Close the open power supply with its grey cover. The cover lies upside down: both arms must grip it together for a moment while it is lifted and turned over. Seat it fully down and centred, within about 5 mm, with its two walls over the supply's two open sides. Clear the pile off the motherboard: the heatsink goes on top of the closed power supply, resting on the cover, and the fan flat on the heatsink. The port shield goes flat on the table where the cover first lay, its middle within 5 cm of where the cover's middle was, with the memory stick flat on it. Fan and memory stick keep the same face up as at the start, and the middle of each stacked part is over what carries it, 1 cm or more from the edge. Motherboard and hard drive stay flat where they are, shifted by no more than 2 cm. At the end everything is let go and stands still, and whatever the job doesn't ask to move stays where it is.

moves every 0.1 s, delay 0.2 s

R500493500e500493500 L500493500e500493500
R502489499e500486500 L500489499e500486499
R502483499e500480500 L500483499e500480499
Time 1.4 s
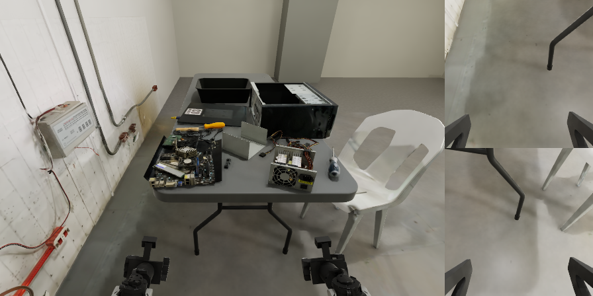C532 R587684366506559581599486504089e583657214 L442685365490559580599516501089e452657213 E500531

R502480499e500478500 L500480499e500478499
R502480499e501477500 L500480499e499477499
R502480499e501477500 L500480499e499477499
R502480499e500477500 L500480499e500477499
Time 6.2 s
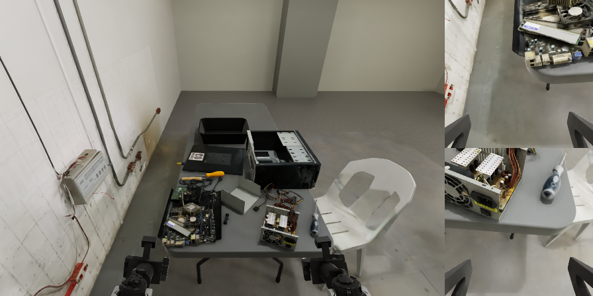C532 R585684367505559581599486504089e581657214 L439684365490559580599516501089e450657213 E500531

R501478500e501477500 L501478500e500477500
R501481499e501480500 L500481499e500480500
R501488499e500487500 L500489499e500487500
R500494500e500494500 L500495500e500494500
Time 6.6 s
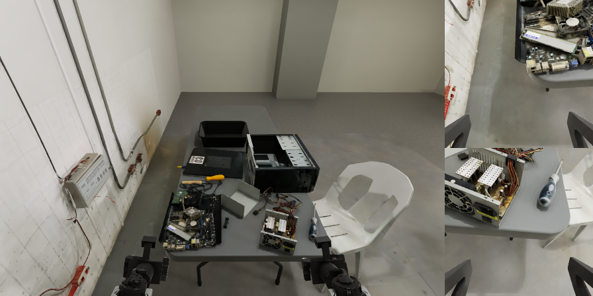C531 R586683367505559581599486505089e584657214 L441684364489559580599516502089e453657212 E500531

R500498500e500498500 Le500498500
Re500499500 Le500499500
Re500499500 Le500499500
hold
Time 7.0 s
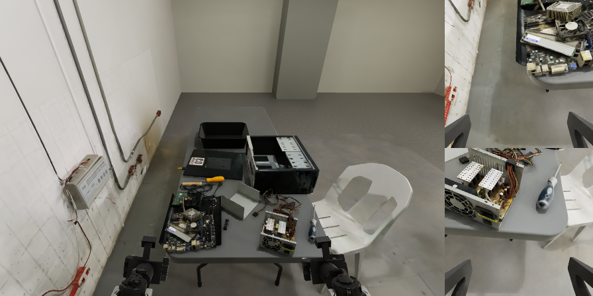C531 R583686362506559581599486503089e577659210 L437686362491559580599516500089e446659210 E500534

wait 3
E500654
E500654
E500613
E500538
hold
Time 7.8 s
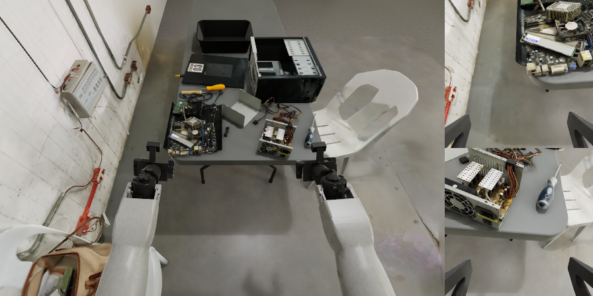C554 R584675363507559581599486502089e578648211 L438676364491559580599516500089e447648212 E500555

hold
B505500500
B510500500
B515500500
B518500500
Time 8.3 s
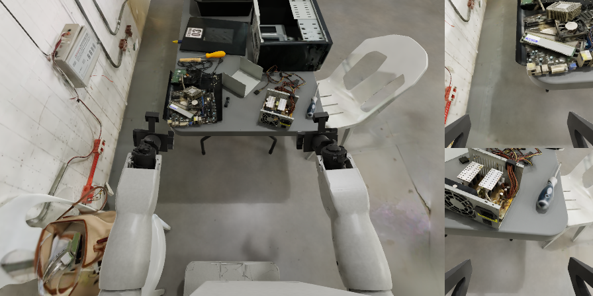C562 R584673364507559581599486502089e578647212 L439674365491559580599516500089e447647213 E500562

B520500501
B520500501
B520501501
B520501500
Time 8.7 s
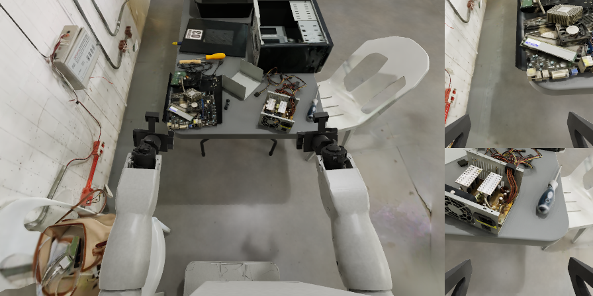C562 R585675364506559581599486503089e580648212 L439675364490559580599516501089e449648212 E500562

B520501500
B520501500
B520501500
B520501501
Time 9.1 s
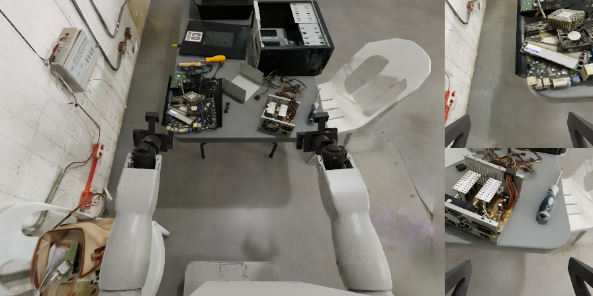C561 R583674366506559581599486504089e579648214 L438675365490559580599516501089e448648213 E500562

B520501501
B520501500
B520501500
B519501501
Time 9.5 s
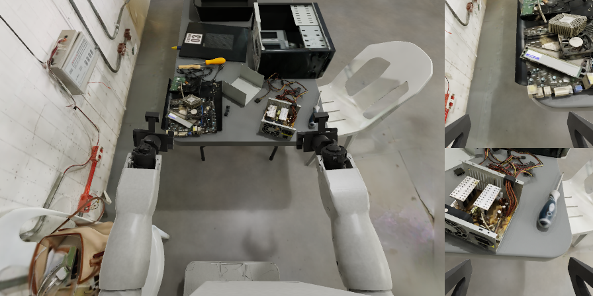C562 R585678363506559581599486503089e579652211 L439679364491559580599516500089e448652211 E500562

B519502501
B519502501
B520502501
B520502501
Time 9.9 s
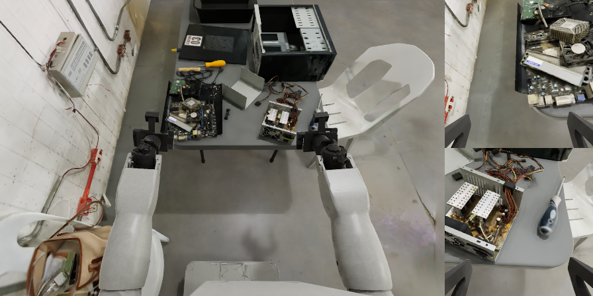C562 R584677362506559581599486503089e579651210 L439678362491559580599516500089e448651210 E500562

B520502500
B520502500
B520502501
B520501501
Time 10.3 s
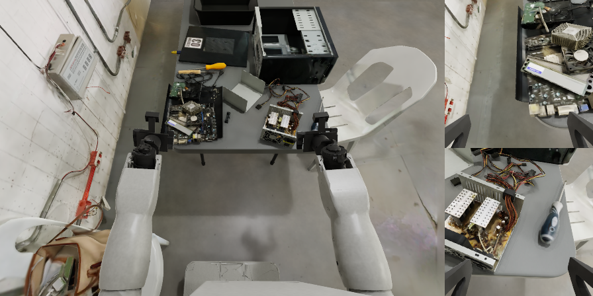C561 R586677364506559581599486503089e580650212 L440677364490559580599516500089e450650212 E500562

B520501501
B520501501
B520502500
B520502500
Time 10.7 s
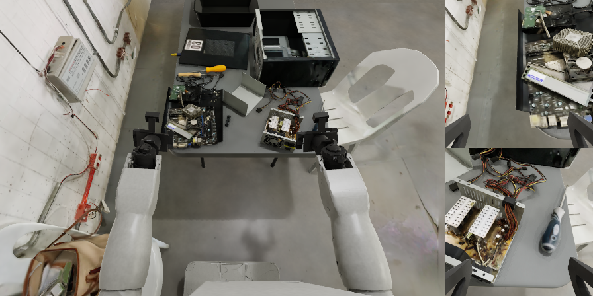C561 R584674362507559581599486501089e577647210 L439674364492559580599516499089e446647212 E500562

B520502501
B520502501
B520502501
B520502501
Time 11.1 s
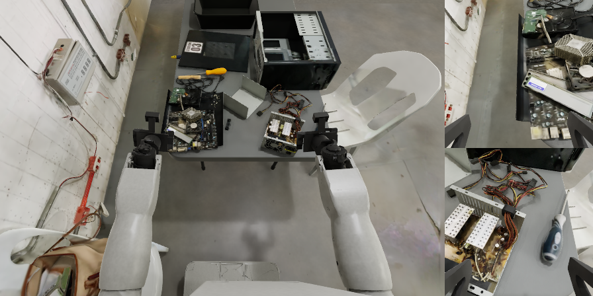C562 R582677362506559581599486503089e576651209 L436678362490559580599516500089e445651210 E500562

B520502501
B520501500
B520501500
B519501501
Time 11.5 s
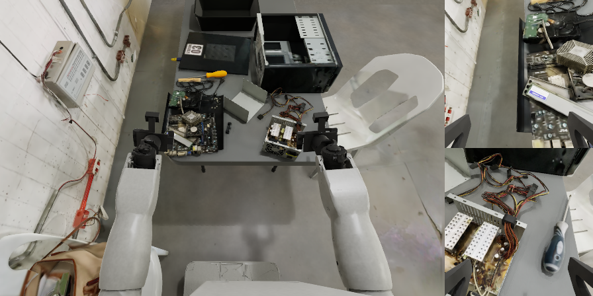C562 R584676362506559581599486503089e579650209 L439677362491559580599516500089e448650210 E500562

B519502501
B519502501
B520502501
B520502500
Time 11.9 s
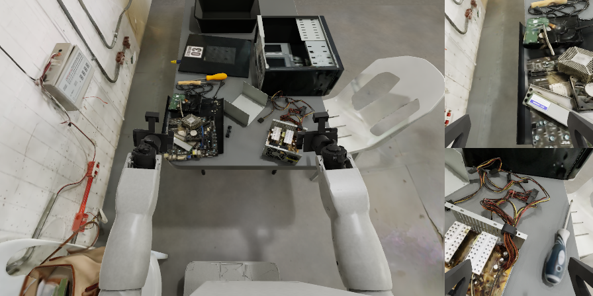C562 R585673359506559581599486503089e580646206 L440673359490559580599516500089e449646207 E500562

B520502500
B520502501
B520502501
B520501501
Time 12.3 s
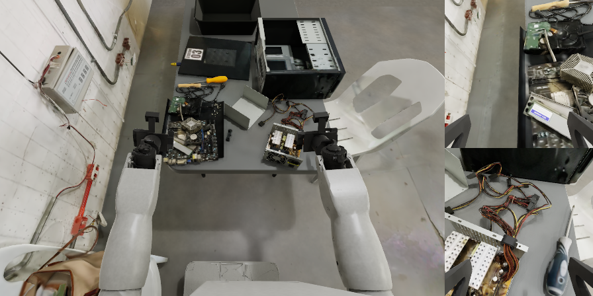C562 R582679361506559581599486503089e577652209 L437679361490559580599516500089e446652209 E500562

B520501501
B520501500
B520502500
B520502501
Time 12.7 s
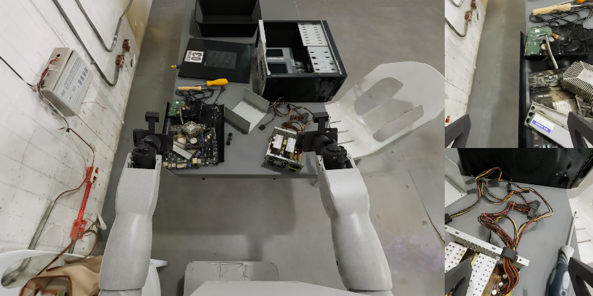C562 R587675363506559581599486503089e582648210 L441675363490559580599516500089e451648211 E500562

B520502501
B520502501
B520502501
B520502501
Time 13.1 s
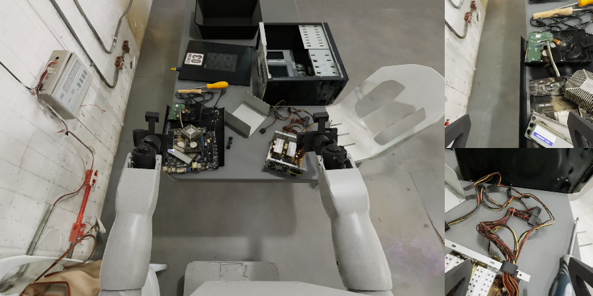C562 R583678361506559581599486503089e578651208 L437678360490559580599516501089e447651208 E500562

B520502500
B520502500
B520501501
B520501501
